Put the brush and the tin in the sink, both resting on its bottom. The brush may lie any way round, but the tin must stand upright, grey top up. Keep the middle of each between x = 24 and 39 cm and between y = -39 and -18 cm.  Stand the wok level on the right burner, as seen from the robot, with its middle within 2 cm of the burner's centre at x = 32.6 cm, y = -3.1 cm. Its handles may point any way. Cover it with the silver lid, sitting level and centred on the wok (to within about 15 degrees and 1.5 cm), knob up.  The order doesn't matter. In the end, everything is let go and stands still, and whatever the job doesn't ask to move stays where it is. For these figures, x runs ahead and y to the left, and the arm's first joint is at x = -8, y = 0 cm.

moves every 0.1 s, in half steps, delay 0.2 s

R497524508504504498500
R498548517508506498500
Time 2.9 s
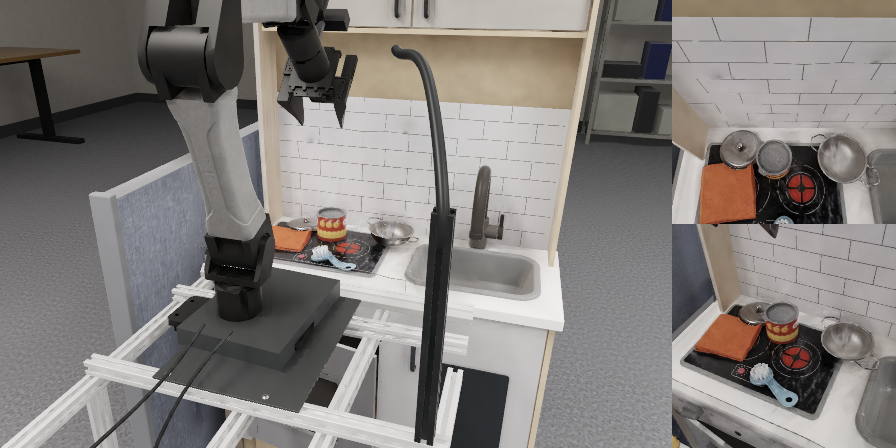C523 R493558493524569569595499468073

R496588527512512498500
R493614535514516497500
R494620544520520494500
R499610555527522491500
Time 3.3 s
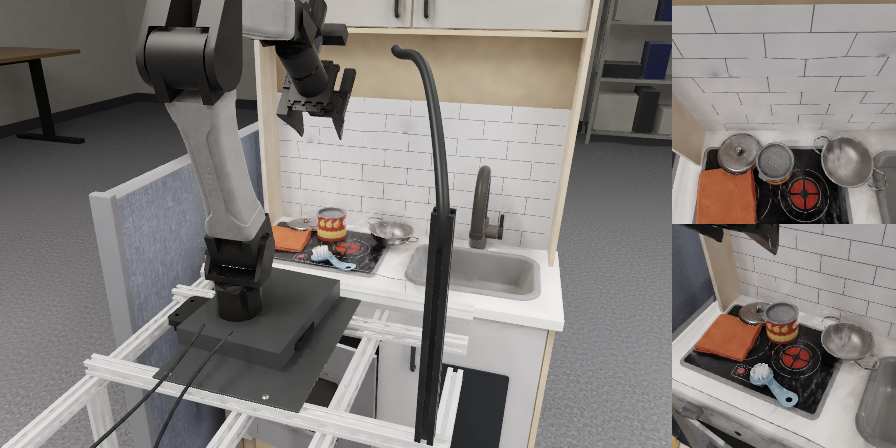C523 R492567495525567570594499466073

R506602563530524489500
R508602563532526488500
R507600562534526487500
R506596560535526489500
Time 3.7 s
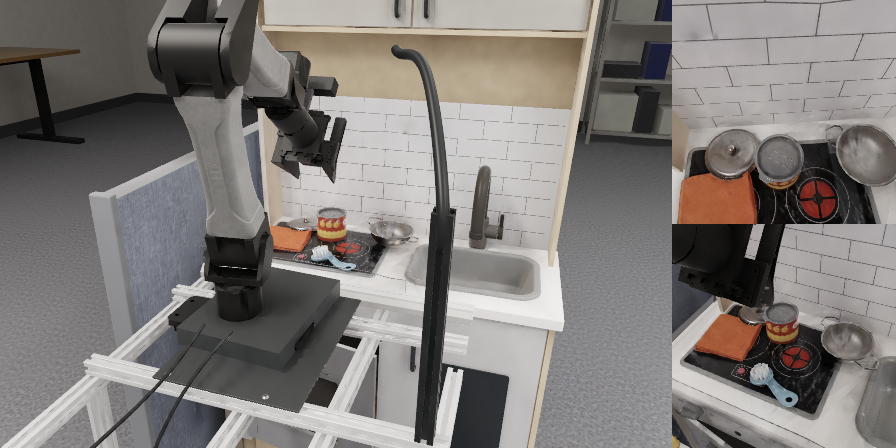C523 R490588500533562572592498460073

R508576554533522490500
R509552547533520490500
R510514536528516492500
R508494523522510495500
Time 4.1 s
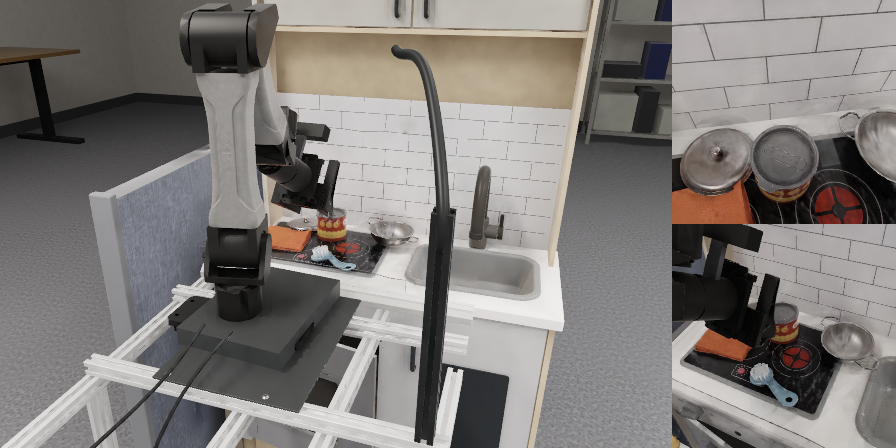C523 R489608506542554573588497452073

R506488511514508497500
R504500498506506499500
R502512490
R498516488
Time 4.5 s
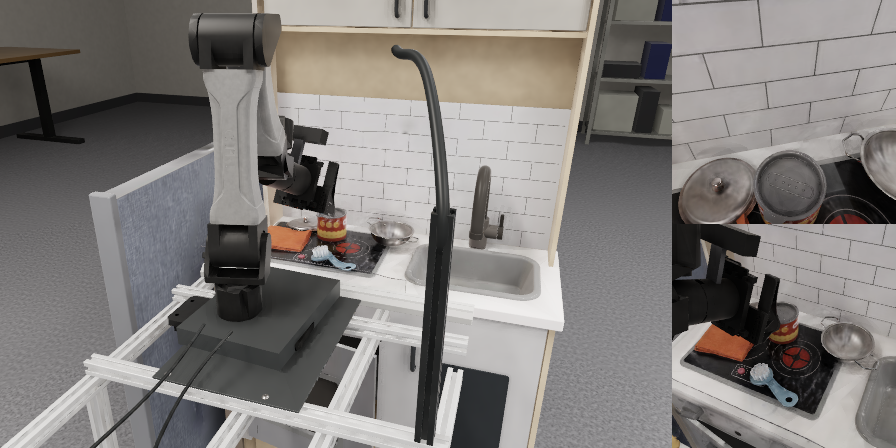C523 R490607511547544577585500448073

R498518488
R496518488
R498514492
R500508496
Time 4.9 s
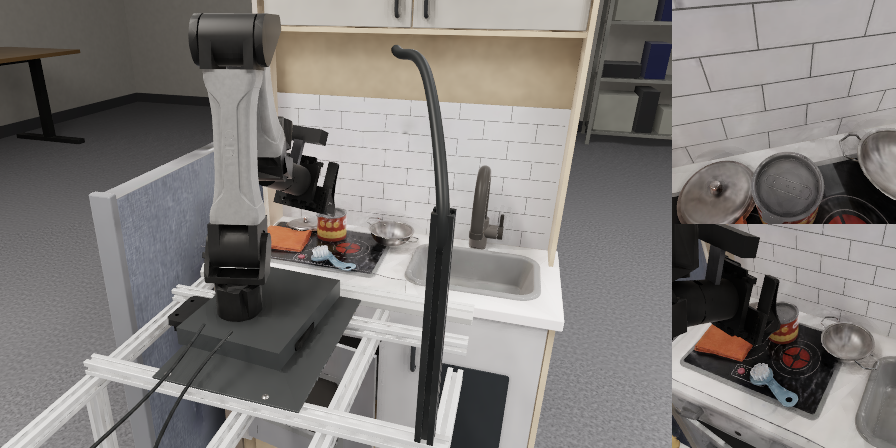C523 R490607511548544576585500447073

hold
hold
hold
R506520511
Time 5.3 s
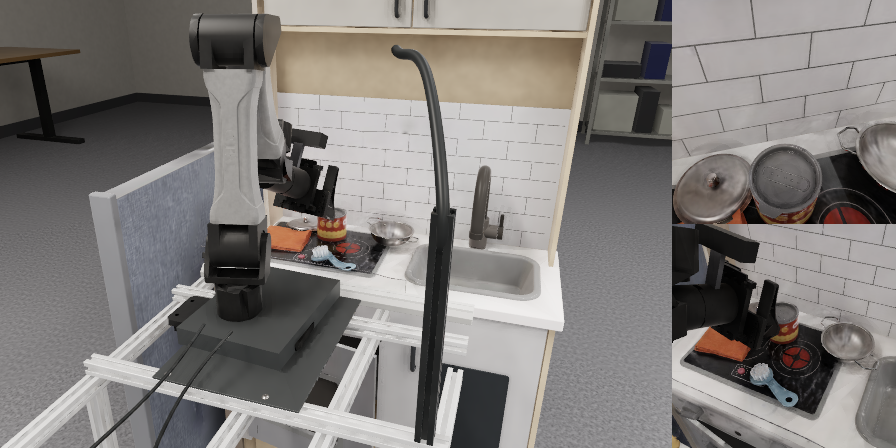C523 R490608510548545575584500446073

R511540521
R522540538
R528518553
R532484569512498498500
R530472570516496496500
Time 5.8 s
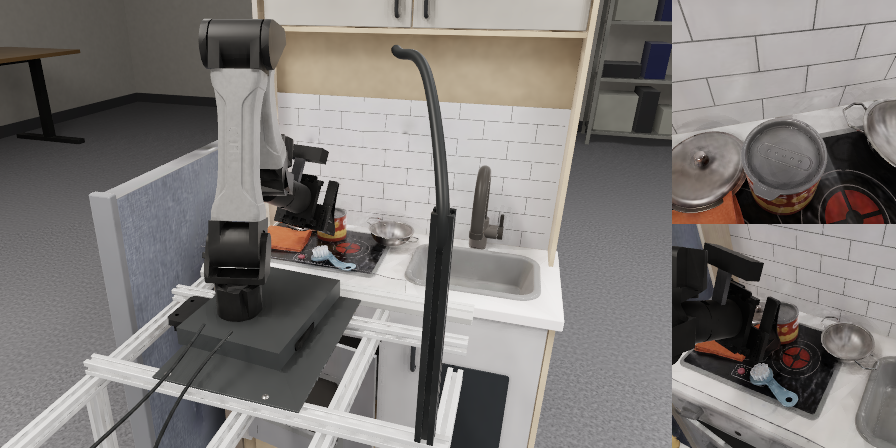C523 R491618510548550572584497446073

R519478549512496496500
R516488535506494499500
R515490528
R518488531
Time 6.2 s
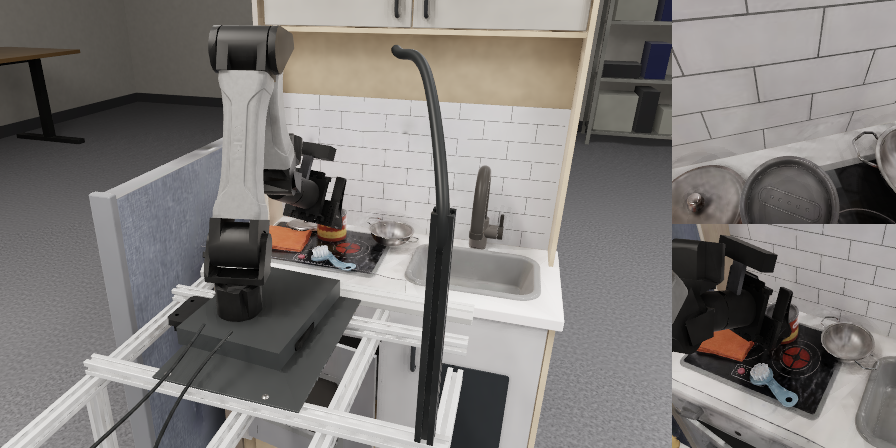C523 R494617518549546574584499446073

R518486534
R516488530
R515492528
R515494524
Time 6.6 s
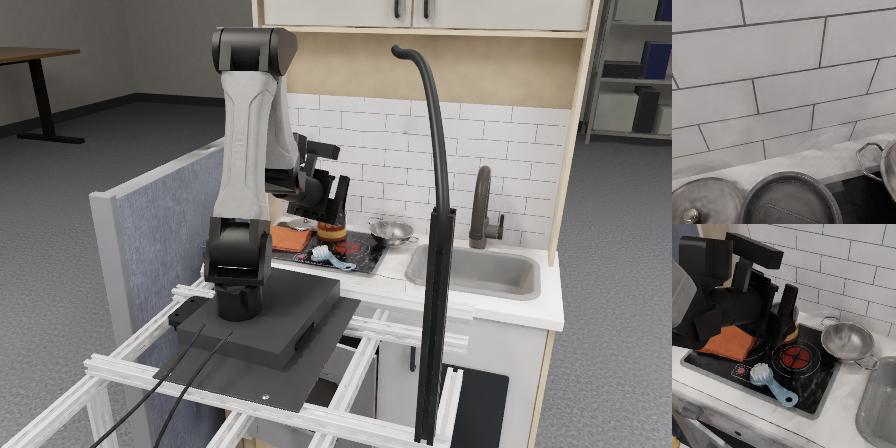C523 R496616521548545575584500446073

R512496519
R508498511
R506500508
R507500505
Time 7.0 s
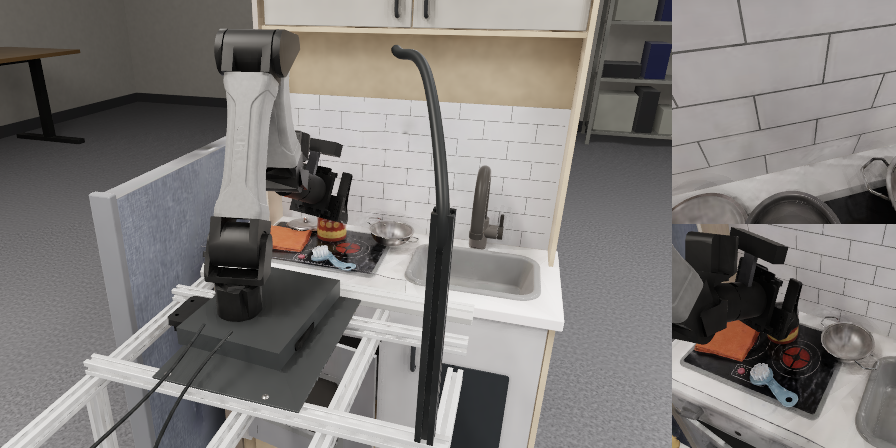C523 R497616523548543576584501446073

R507500505
R508498507
R505500506
R502500504
hold
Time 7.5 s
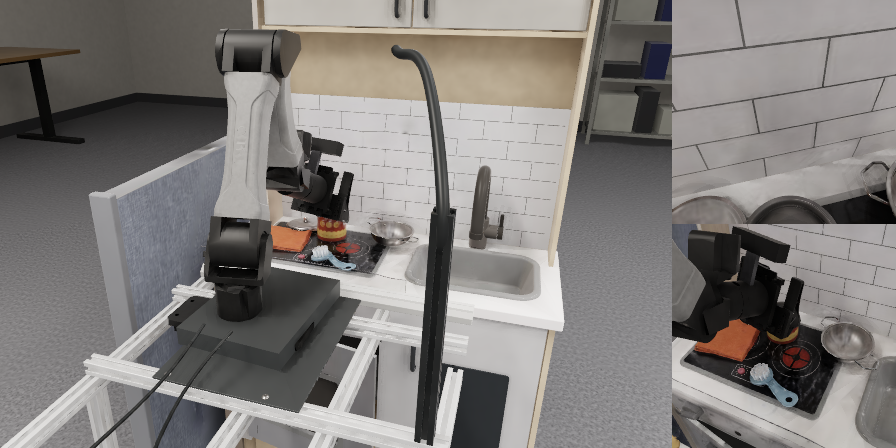C523 R498615524548544576584500446073

R498504496
hold
hold
hold
